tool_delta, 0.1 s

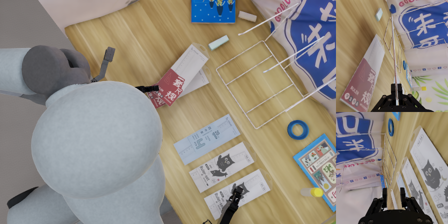R 214 1146 -64, 48 28 83, -13 96 -25, 25. L -41 1152 269, 95 24 18, 27 -95 -17, 3. Camera 1235, 0 99 16, 100 0 0

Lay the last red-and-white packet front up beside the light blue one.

R500500500500500500501 L482503513491495475497
